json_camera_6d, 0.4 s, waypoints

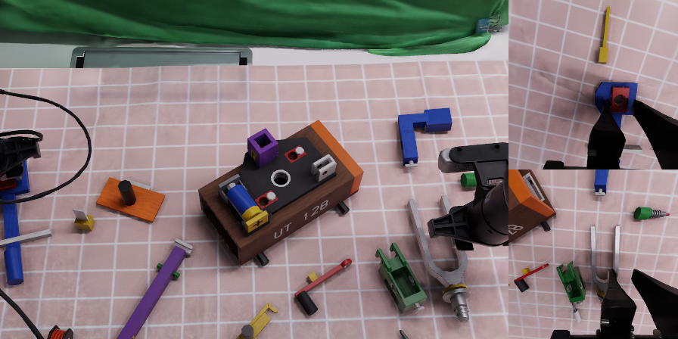R 282 86 869, -3 32 95, 99 -9 6, 34. L -365 5 950, -6 26 96, 97 -22 13, 37. Camera 861, 0 -49 -87
{"right": {"position": [0.282, 0.086, 0.869], "rotation": [-0.108, -0.942, 0.318, 0.994, -0.093, 0.062], "gripper": 0.034}, "left": {"position": [-0.365, 0.005, 0.950], "rotation": [-0.249, -0.939, 0.238, 0.966, -0.224, 0.125], "gripper": 0.037}}

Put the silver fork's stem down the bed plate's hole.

{"right": {"position": [0.282, 0.086, 0.868], "rotation": [-0.108, -0.943, 0.316, 0.994, -0.093, 0.062], "gripper": 0.033}, "left": {"position": [-0.363, 0.001, 0.928], "rotation": [-0.257, -0.935, 0.244, 0.964, -0.232, 0.127], "gripper": 0.037}}
